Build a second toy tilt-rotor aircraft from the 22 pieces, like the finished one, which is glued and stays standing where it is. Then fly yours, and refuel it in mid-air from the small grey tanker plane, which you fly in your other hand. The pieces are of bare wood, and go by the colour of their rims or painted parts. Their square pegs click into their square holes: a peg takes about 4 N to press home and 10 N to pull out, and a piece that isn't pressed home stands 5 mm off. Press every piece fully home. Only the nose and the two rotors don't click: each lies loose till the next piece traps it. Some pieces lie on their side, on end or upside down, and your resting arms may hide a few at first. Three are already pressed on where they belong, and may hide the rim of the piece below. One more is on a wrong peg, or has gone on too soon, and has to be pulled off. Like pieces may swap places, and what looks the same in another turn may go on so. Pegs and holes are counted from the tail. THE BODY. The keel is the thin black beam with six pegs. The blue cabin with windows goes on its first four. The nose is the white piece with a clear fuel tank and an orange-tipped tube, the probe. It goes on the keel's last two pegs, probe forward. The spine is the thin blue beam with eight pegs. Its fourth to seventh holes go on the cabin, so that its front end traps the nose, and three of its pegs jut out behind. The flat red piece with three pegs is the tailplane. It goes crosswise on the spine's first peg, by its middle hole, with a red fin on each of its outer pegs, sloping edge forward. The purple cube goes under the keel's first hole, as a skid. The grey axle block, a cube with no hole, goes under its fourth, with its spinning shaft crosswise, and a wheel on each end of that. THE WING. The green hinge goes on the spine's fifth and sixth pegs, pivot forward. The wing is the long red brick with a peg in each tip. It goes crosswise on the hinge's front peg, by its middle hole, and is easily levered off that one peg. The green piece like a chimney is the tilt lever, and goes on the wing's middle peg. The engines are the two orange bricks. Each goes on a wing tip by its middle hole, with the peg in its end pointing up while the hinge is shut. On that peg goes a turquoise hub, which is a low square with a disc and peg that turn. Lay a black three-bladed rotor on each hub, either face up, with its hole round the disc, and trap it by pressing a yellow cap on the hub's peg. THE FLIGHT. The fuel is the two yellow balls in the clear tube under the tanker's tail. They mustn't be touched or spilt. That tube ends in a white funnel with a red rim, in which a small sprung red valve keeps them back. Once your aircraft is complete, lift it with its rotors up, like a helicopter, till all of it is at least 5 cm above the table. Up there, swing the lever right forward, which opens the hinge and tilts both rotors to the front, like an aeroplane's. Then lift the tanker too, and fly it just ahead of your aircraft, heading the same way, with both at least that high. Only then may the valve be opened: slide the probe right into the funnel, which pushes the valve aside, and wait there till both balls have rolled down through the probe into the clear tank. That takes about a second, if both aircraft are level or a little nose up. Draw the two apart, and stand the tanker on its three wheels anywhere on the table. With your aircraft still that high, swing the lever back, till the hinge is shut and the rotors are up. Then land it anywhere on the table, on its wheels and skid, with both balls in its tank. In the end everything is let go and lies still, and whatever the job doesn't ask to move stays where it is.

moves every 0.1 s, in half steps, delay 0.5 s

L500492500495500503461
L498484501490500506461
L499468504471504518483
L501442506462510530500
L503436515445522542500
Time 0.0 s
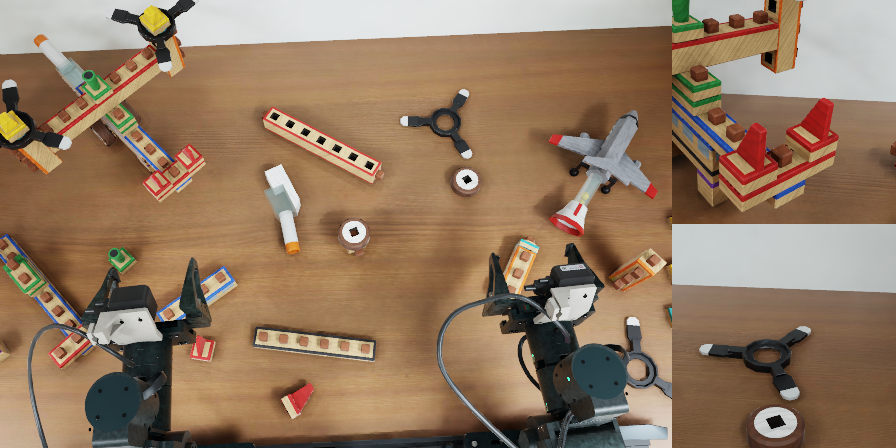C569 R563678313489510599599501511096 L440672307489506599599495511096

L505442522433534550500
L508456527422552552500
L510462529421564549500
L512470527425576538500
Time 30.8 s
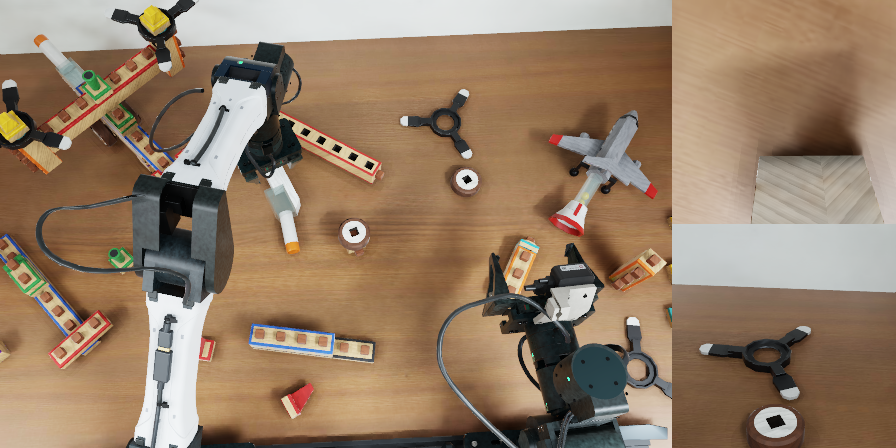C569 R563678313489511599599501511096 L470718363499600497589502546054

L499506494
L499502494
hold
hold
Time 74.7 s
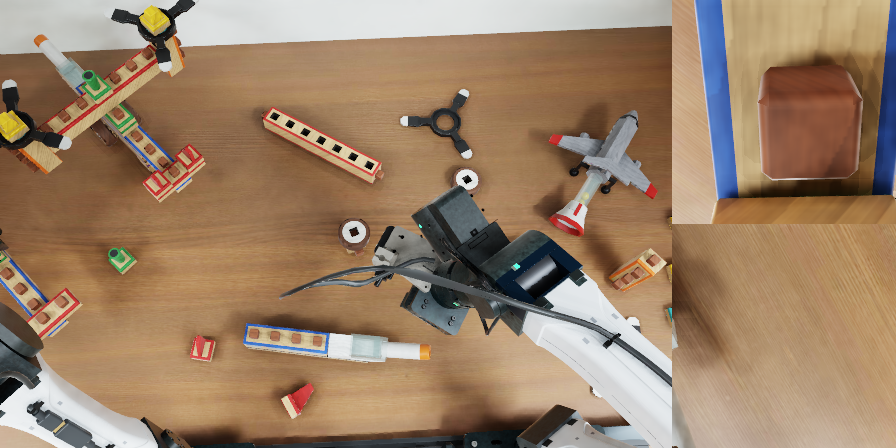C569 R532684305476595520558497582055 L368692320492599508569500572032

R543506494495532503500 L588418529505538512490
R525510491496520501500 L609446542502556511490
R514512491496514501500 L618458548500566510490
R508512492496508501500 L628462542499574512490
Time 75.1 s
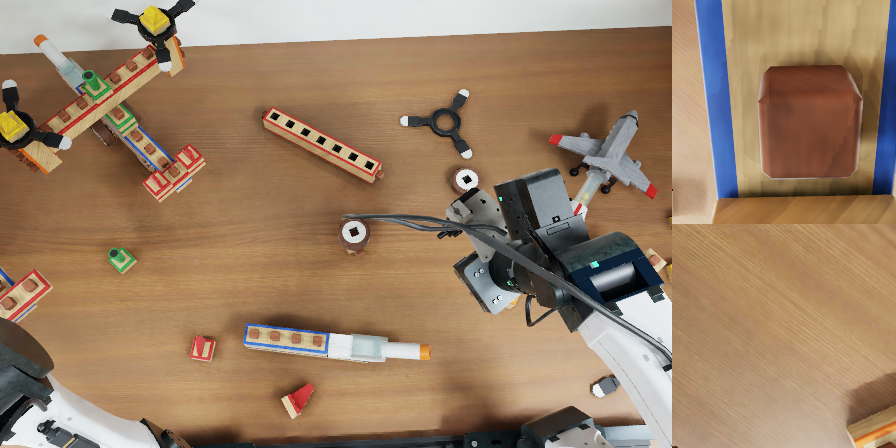C569 R546678310482593532582496558055 L369670320484597516570500571032

R506512491496506499500 L630464535499578512490
R506512491496506499500 L629466526501580513490
R504512491 L630472514499582512490
R504512491 L632476504497582512490
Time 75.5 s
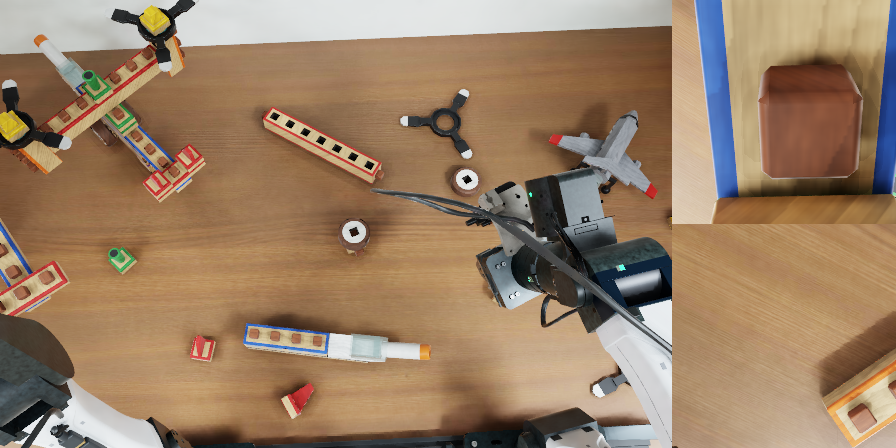C569 R553677310485593534589497545055 L385662327486597519583501555032

R504510493 L634480497497584512490
R501506496 L632480488498584510490
R500504498 L628480481500584510490
L626480472500584510490
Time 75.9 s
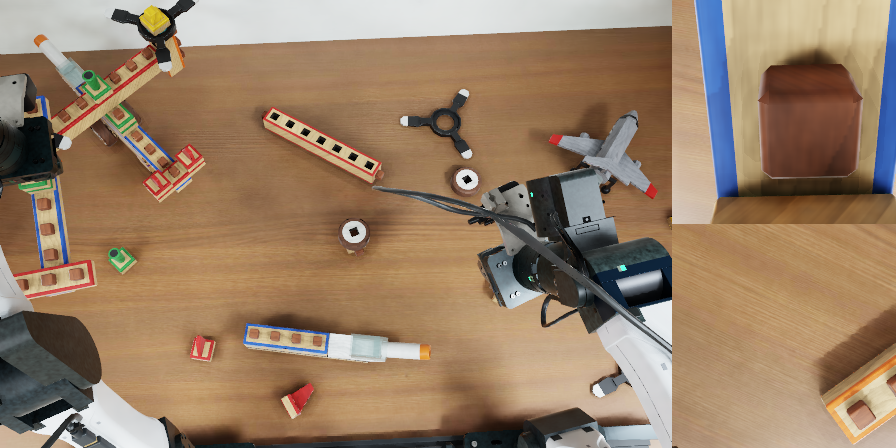C569 R553678310486593534591498542055 L408660336491597521598505517032

L626480464500586510490
L622480455502588511490
L617480449502588511490
L611480440502588509490
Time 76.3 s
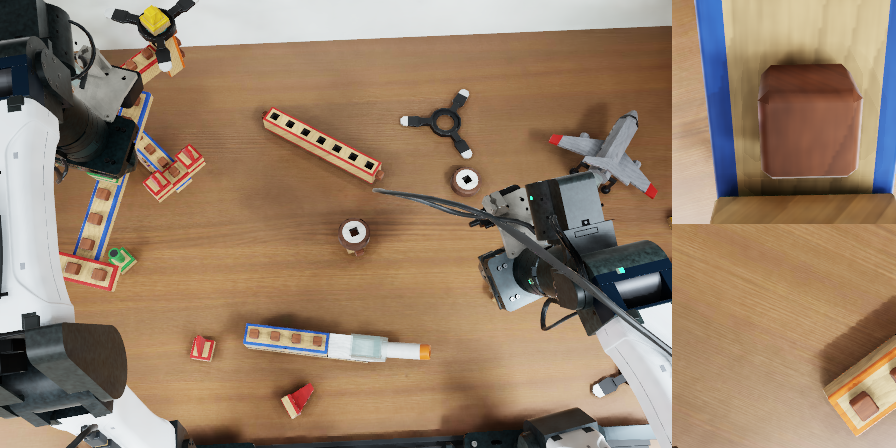C569 R553679309487593534591498541055 L432660338497598520596508473032

L608482435502588509490
L601484429502588509490
L596486424502586509490
L576498430502578509490
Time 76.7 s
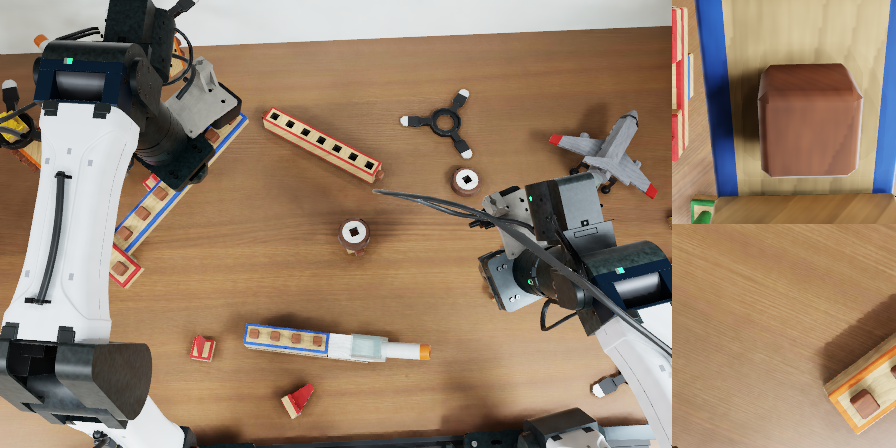C569 R554679309487593533591498541055 L456660335502598517573510433032

L560510436500570508490
L534546452494554509490
L522578468489544510490
L507614481487530511490
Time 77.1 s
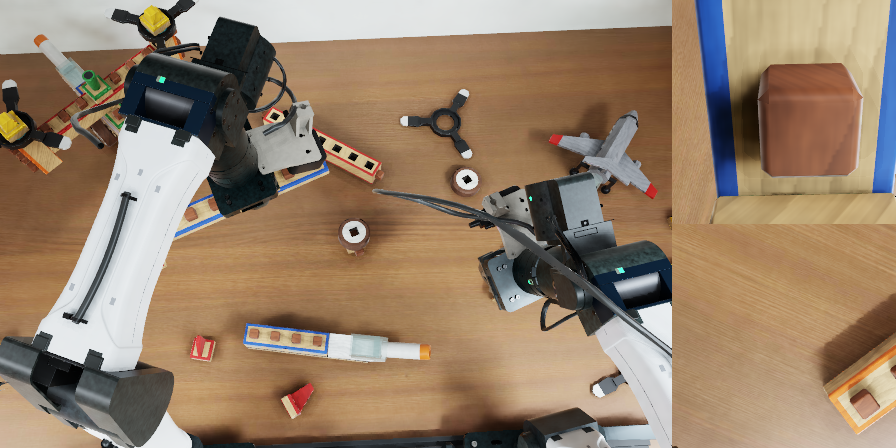C569 R554679309487593533591498541055 L479660324505599513529511405032

L501638486485520511490
L492654484485512511490
L486660480484508508490
L481646475488506507490
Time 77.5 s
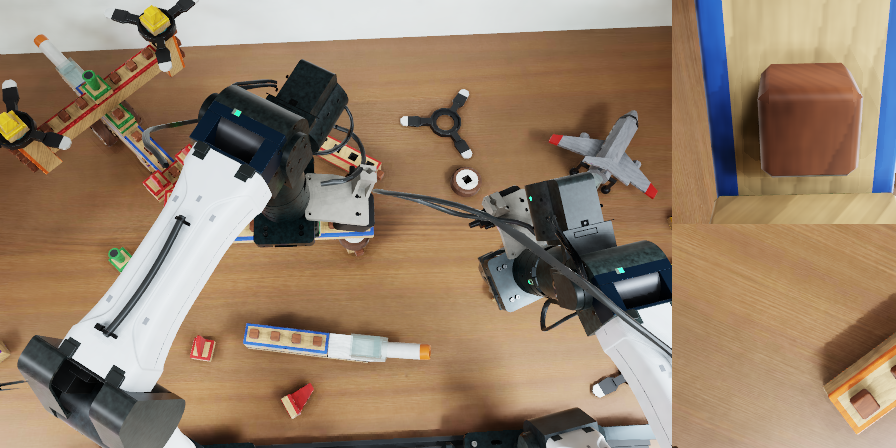C569 R554679309487593533591498541055 L488669315503600506499506400032

L481628475490504506490
L482600479495504503490
L485582484
L488564489
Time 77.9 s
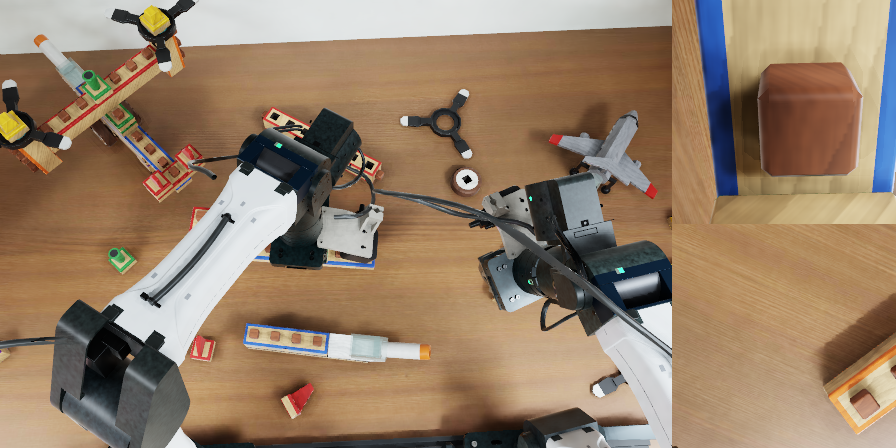C569 R554679309487593533591498541055 L489693314499600500492500400032

L491554494498502500490
L493544496
L493536496
L493532494500502500490
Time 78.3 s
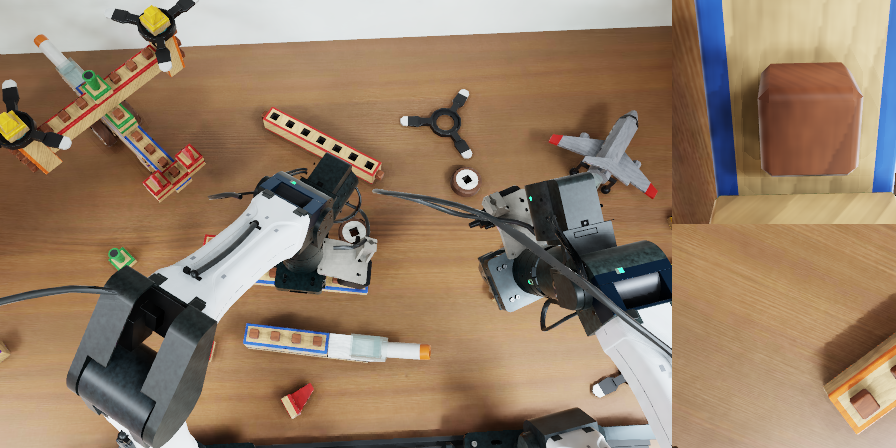C569 R554679309487593533591498541055 L488711311498600498491497400032

L493530494
L491528494
L491526496
L494520501500502500490
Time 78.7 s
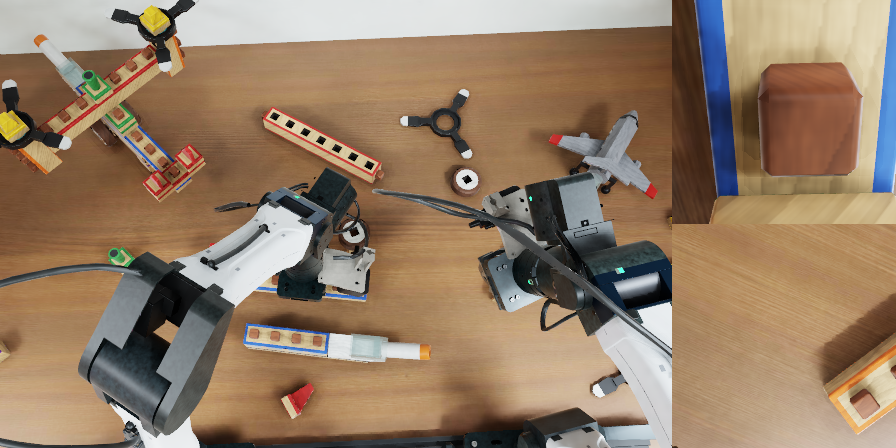C569 R554679309487593533591498541055 L488719311498600498491498400032

L497512503502502499490
L498508501
L494508499
L493508496
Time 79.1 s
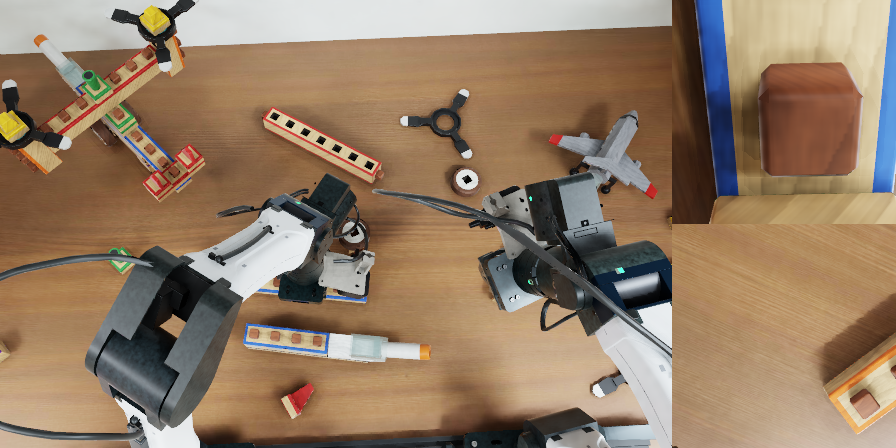C569 R554679309487593533591498541055 L488723312498600499491499400032

L493508496
L491508496
L491506496
L493506494
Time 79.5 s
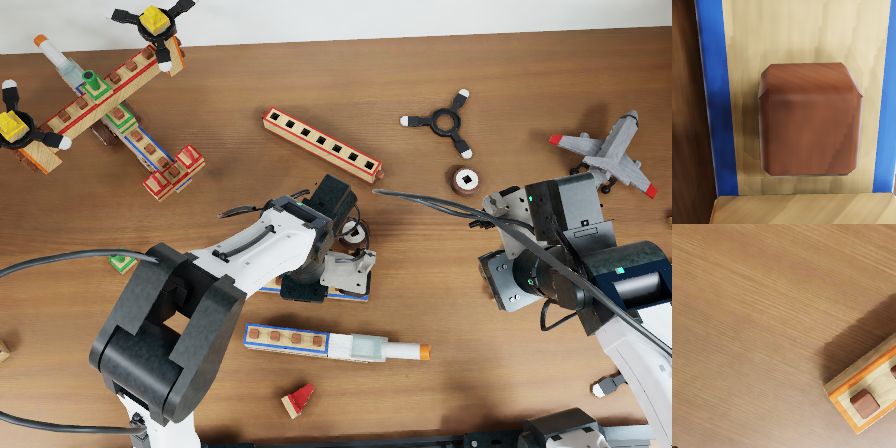C569 R554679309487593533591498541055 L489724313499600500491500400032

L495504497
L495504495
L495504495
L495504495
L495504495
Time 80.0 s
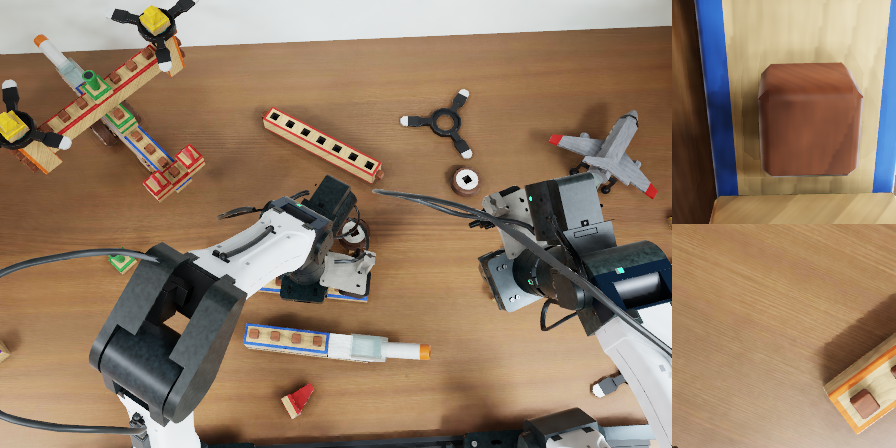C569 R554679309487593533591498541055 L489724313499600501490500400032

L495504495
L495504495
L495504495
L495504495
L495504495500500502524
L495504495500500502524
L495502495498500501520
L496504491
L497502493
L497502493
L504488501500500498500
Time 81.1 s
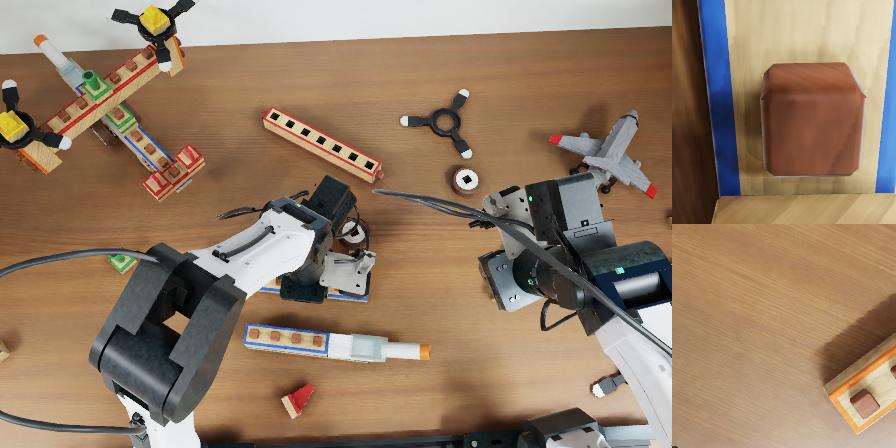C569 R554679309487593533591498541055 L489724313499600501490501401044

L510474511503500495500
L515444516508500494500
L521412525510500492500
L525388533515498489500
L529374542520498486500
L522394530515498489500
L518418521510498492500
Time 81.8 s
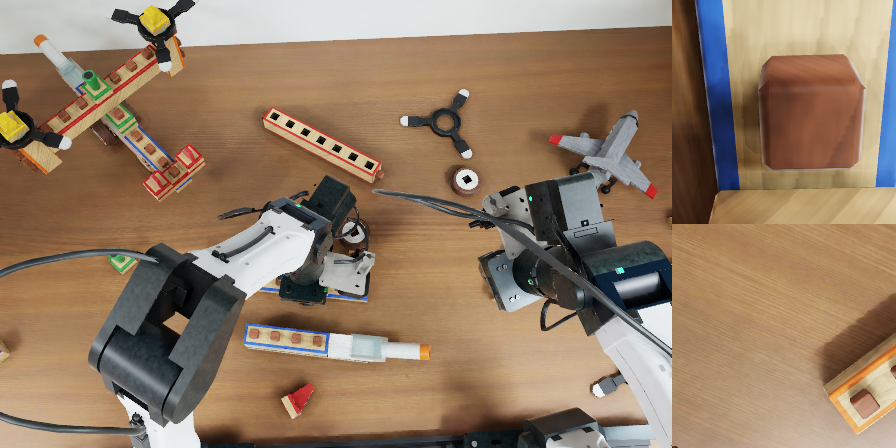C569 R554679309487593533591498541055 L488724312498600500489500401054

L513442513508498494500
L512452511508498494500
L515456516510498492500
L518456521512498491500
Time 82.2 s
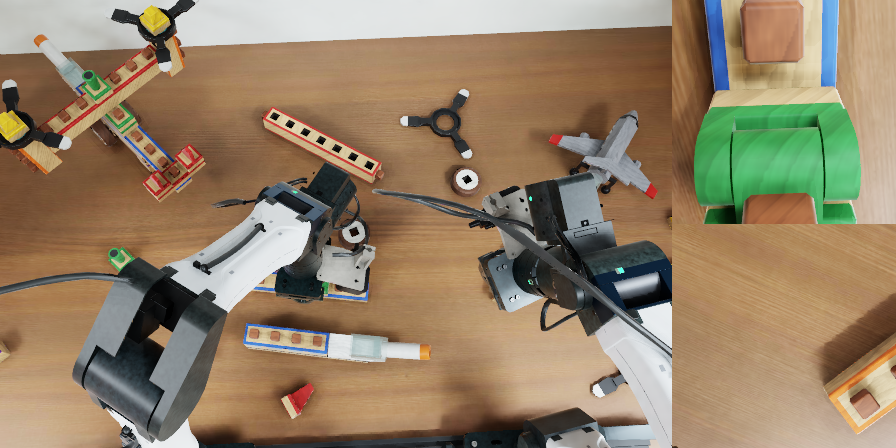C569 R554679309487593533591498541055 L488712312498600499489499401054

L519456523512498491500
L519456523512498491500
L519456525512498491500
L521458525515498489500
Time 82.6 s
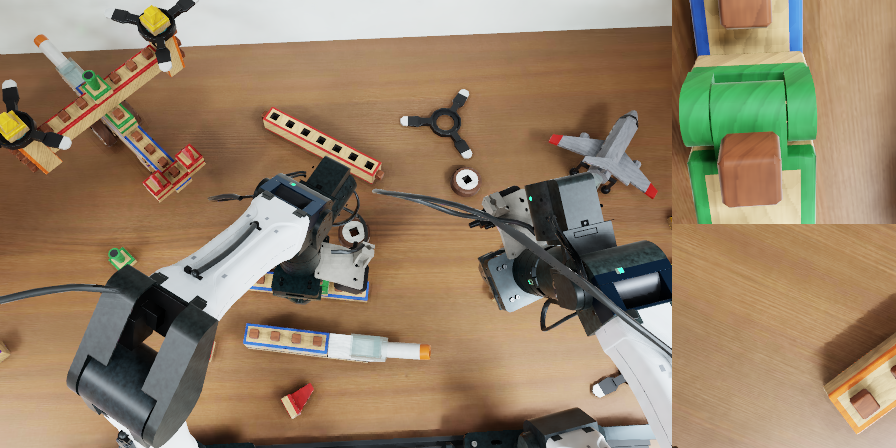C569 R554679309487593533591498541055 L487710310496600495489495401054

L516466520512498491500
L510480511506498493500
L507494504
L504500501
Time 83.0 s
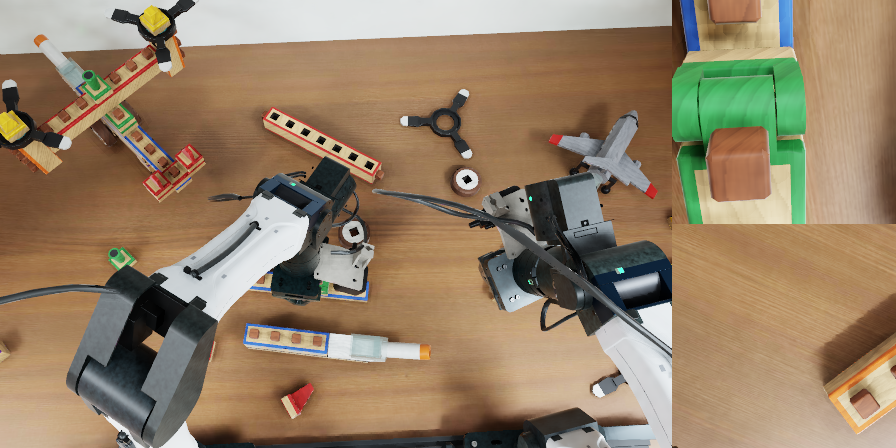C569 R554679309487593533591498541055 L487709310495600495489495401054

hold
hold
hold
hold
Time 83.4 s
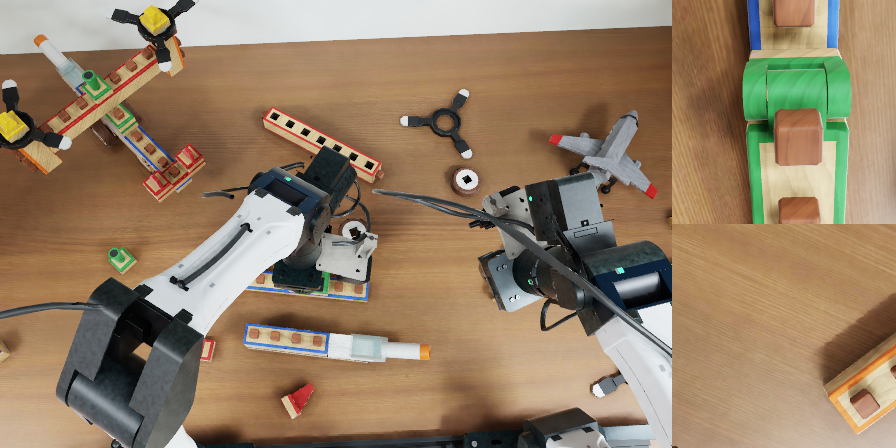C569 R554679309487593533591498541055 L488704313499600501489501401054

hold
L505488505504500501500
L507476512506502499500
L506474485502500500500
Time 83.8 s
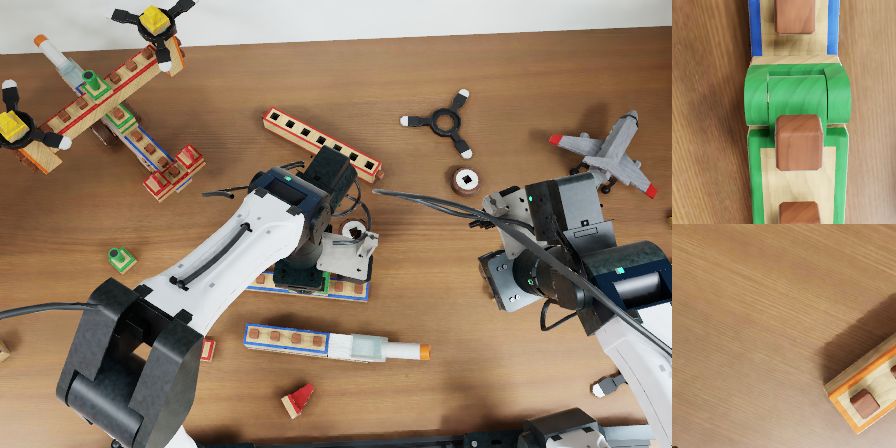C569 R554679309487593533591498541055 L489704313500600501490501401054

L503478453499500504500
L505484409497490503500
L503496375497478503500
L490512350495462505500
L481520344495448505500
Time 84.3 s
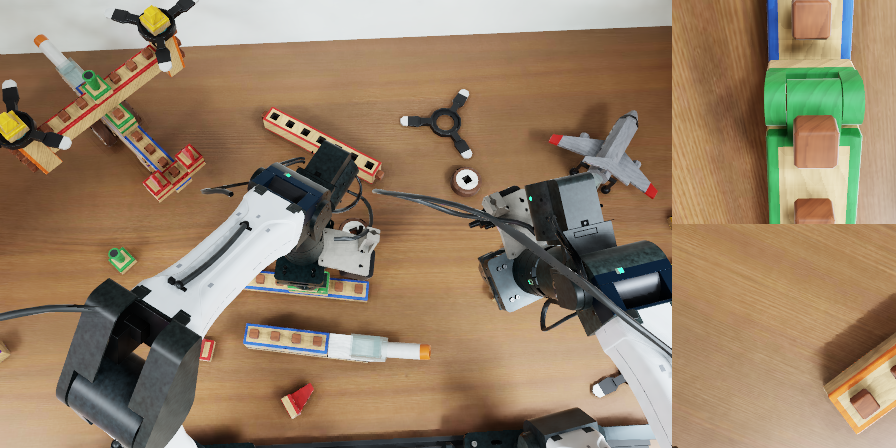C569 R554679309487593533591498541055 L490702314501600502490502401054

L466530354495438505500
L459536367495430505500
L457540393495430505500
L461540413497434505500
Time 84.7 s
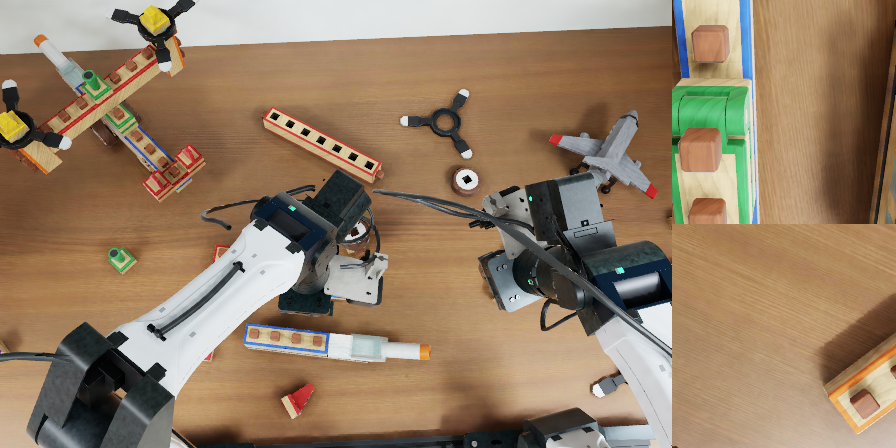C569 R554679309487593533591498541055 L492698297502600502495502400054

L469534441497444503500
L475530459499452504500
L483524477499464504500
L487520487499474506500
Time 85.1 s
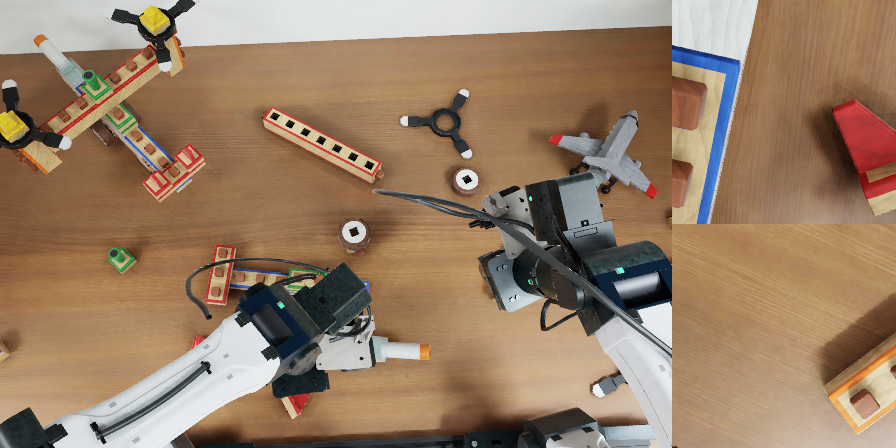C569 R554679309487593533591498541055 L488701277501600501519501402054

L489518493499484506500
L489518493499492506500
L487516493499498506500
L487516493
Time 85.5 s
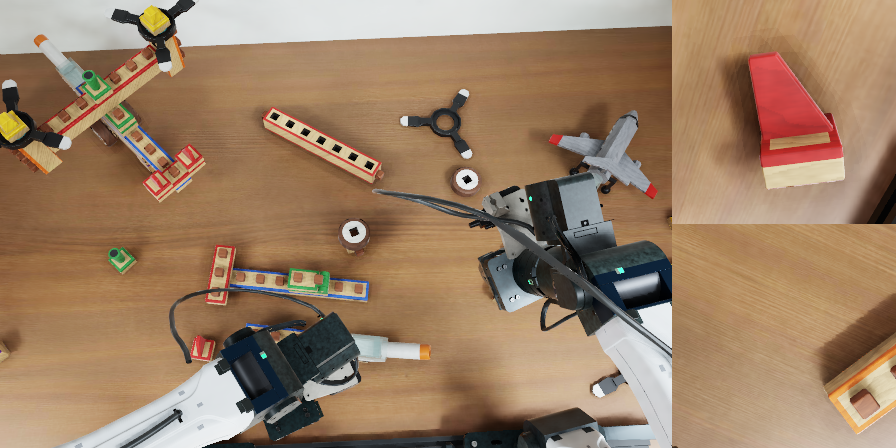C569 R554679309487593533591498541055 L484704267501600501546500411054

L487518493
L489514493
L493510496
L496504499
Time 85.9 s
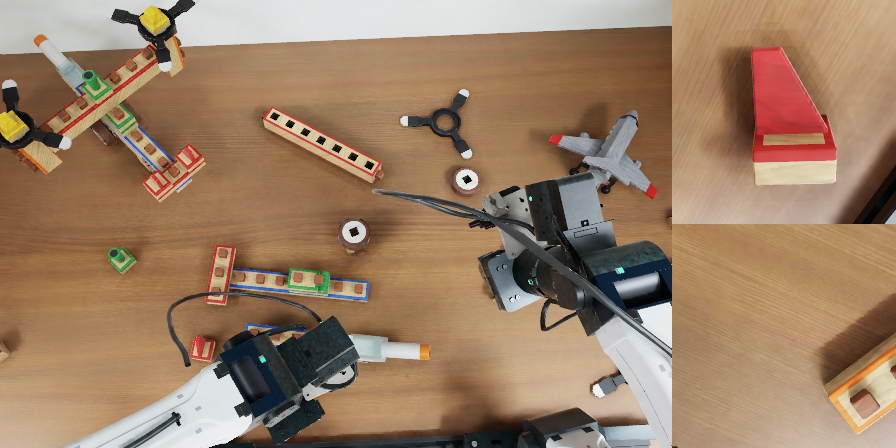C569 R554679309487593533591498541055 L484704268501600501552500415054

L498504501
L498504501
hold
hold
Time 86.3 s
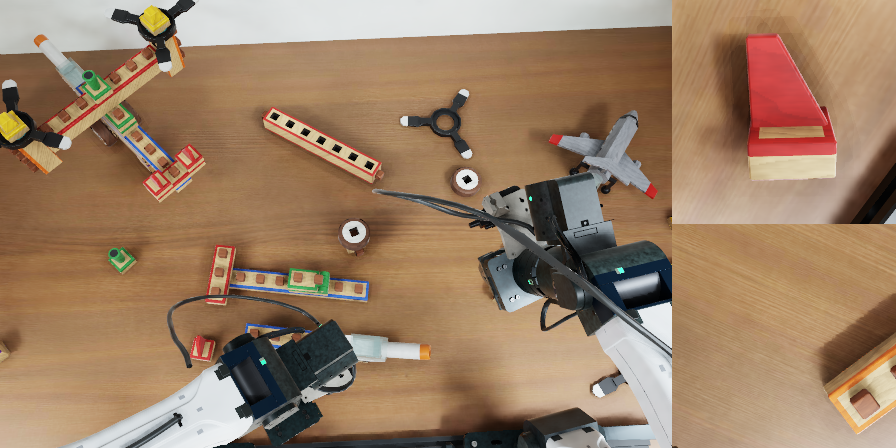C569 R554679309487593533591498541055 L483706266500600500552500415054

hold
hold
L492512498499500504500
L485524494496498507500
L478544491494498509500
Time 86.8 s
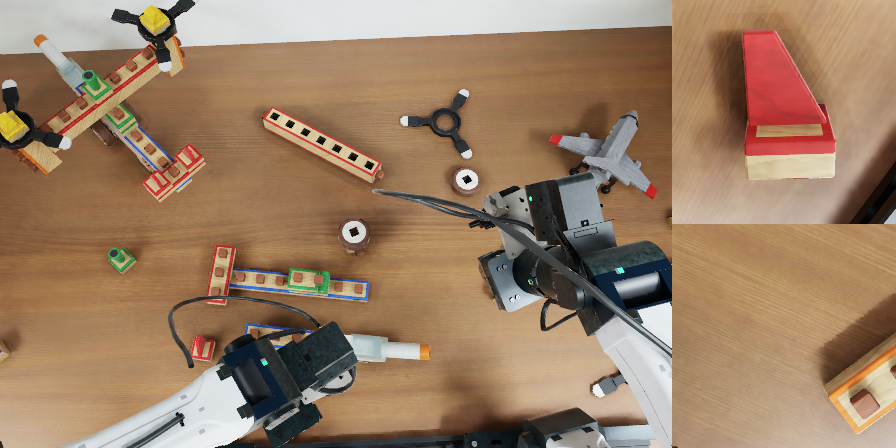C569 R554679309487593533591498541055 L483706266499600499552500414054

L478558491496498509500
L485556494497498505500
L492550498
L499538504500498500500
L499534504
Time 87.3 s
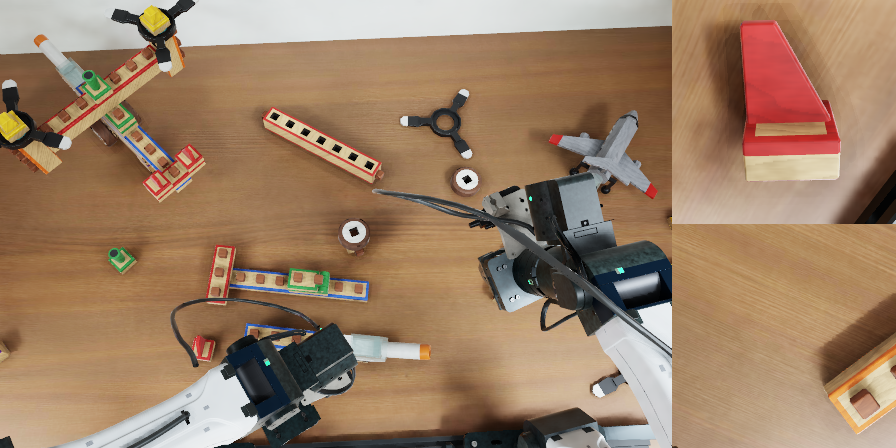C569 R554679309487593533591498541055 L482709266497600498552500414054

L499526504502498500500
L499524504
L504514507503498497500
L510506511503498495500
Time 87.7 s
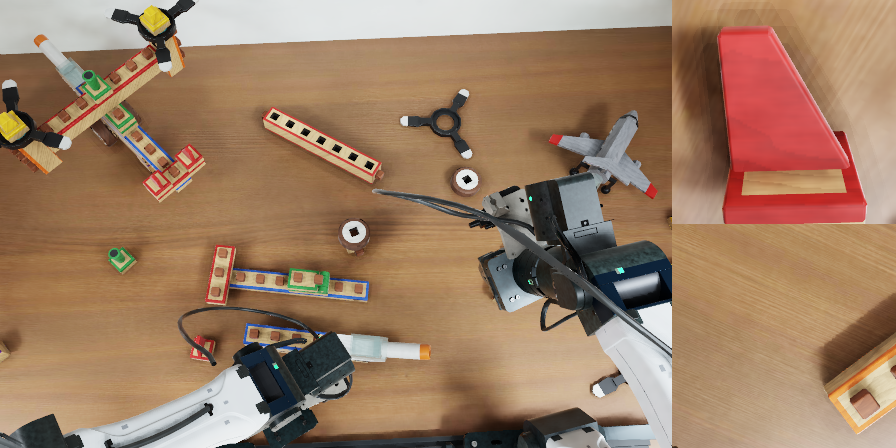C569 R554679309487593533591498541055 L481719265495600497552500414054

L506500508
L503498505
hold
hold
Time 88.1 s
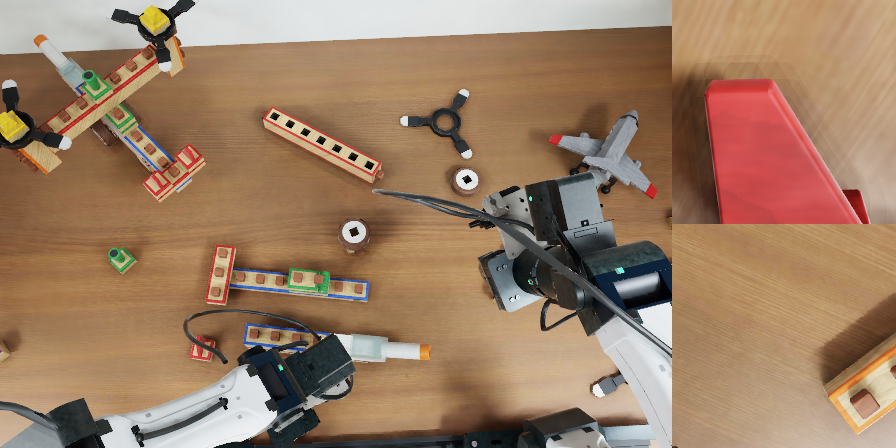C569 R554679309487593533591498541055 L481723265496600498552501414054

L500498502500498498460
L500498502500498498460
L500498502500498498466
L501498502500498498469
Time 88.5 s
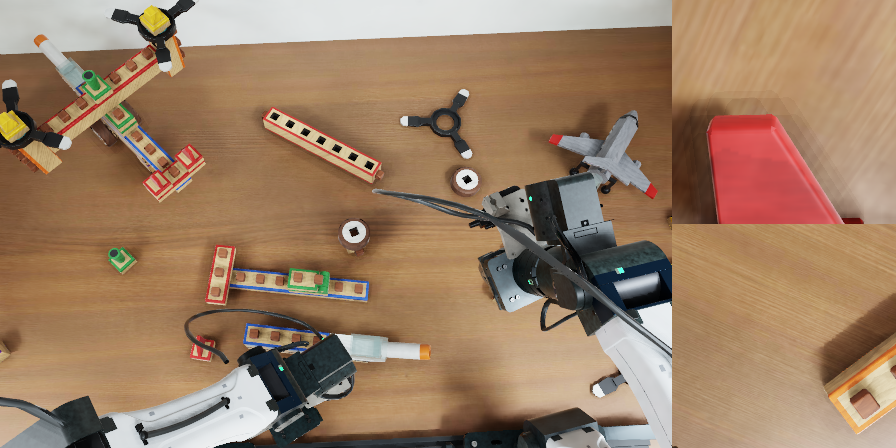C569 R554679309487593533591498541055 L482724266498600499552501414054

L501498502500498498469
L501498502500500498469
hold
hold
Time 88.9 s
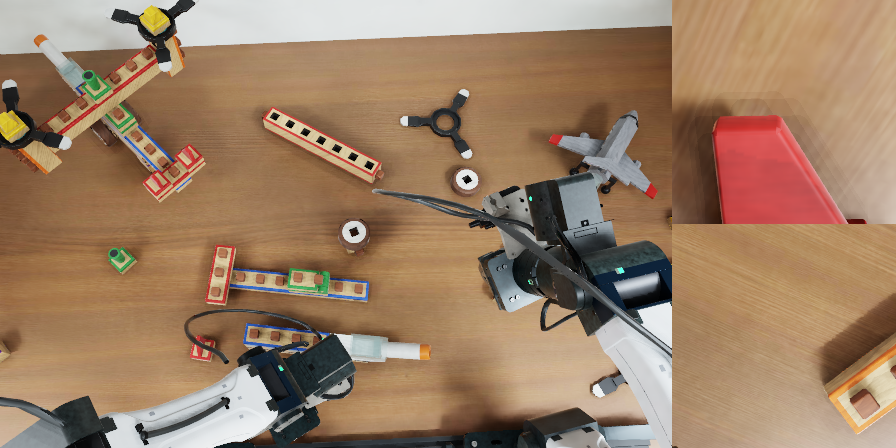C569 R554679309487593533591498541055 L482724266498600499552501415031

hold
hold
hold
L509484506503500497490
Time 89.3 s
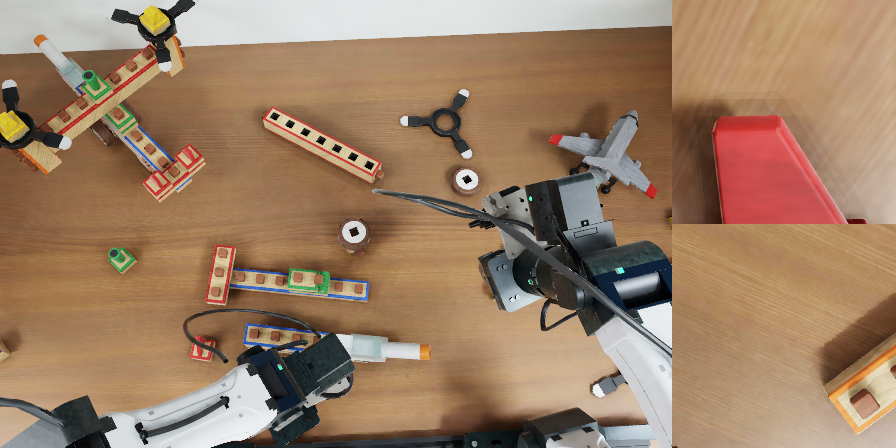C569 R554679309487593533591498541055 L482724266498600499553501415031

L518470510506500493490
L523442518506500491490
L527418523509498490490
L515422534510488492490
L495436540511478498490
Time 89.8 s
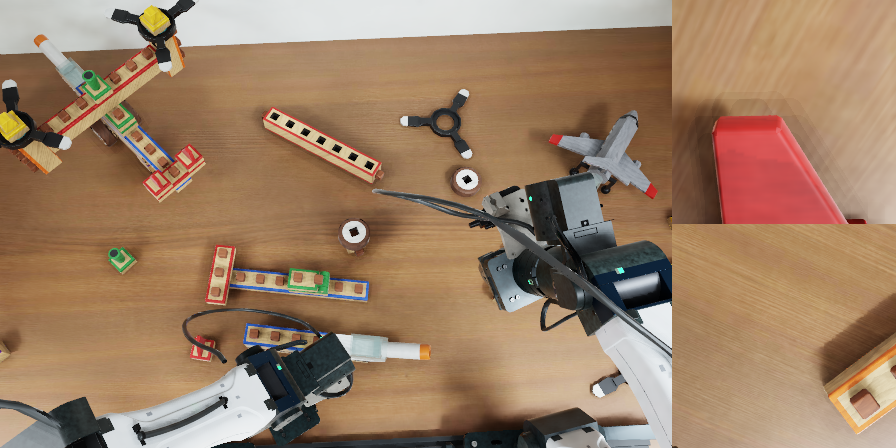C569 R554679309487593533591498541055 L482724267499600500553501415031

L478454557516464504490
L476458577524454502490
L467456597535440500490
L456452607541432499490
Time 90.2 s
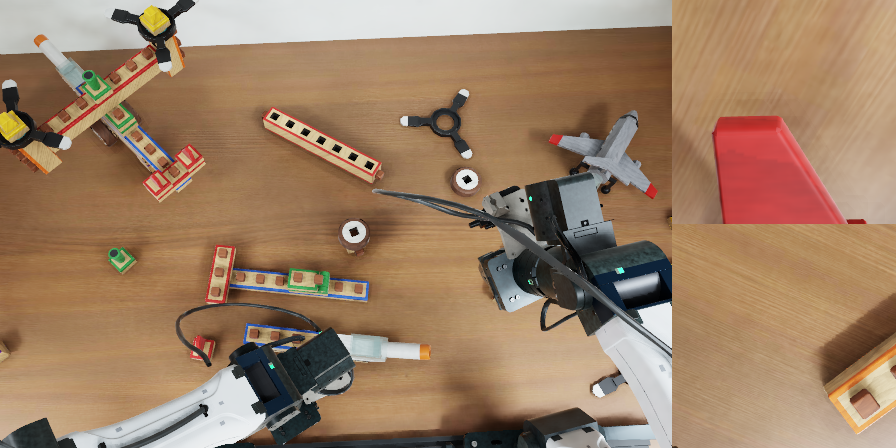C569 R554679309487593533591498541055 L484715268502600502553501415031

L443446612547426501490
L438440617551422502490
L424444612551420504490
L412450603550418506490
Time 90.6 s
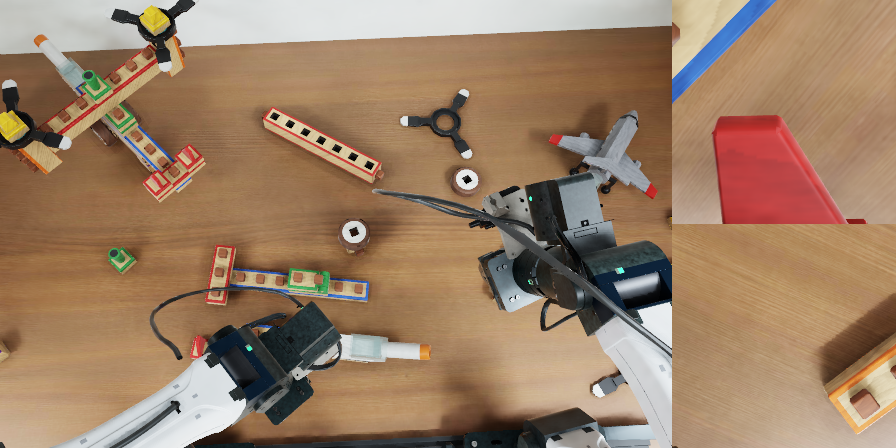C569 R554679309487593533591498541055 L479709277501600510568507427031

L398480583545420511490
L387506568540420514490
L376536545535420516490
L372556527533420518490
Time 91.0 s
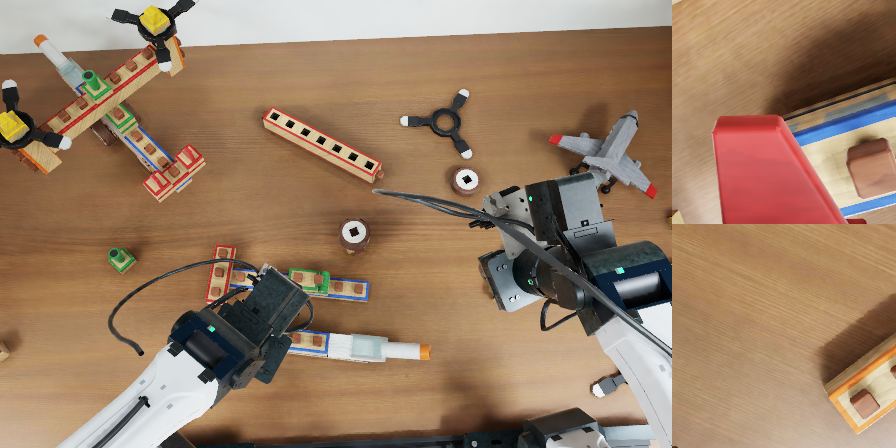C569 R554679309487593533591498541055 L468703295491594532592520467031

L371554509535420516490
L368546496538420515490
L371534480538424515490
L378528467537426517490
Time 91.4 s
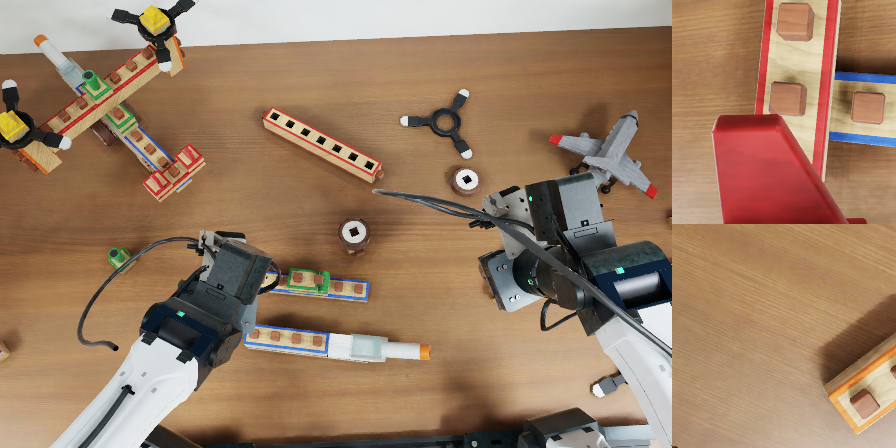C569 R554679309487593533591498541055 L454701308475585547597524508031

L398522462533436516490
L415520459529444515490
L433522460522456513490
L446528459514462511490
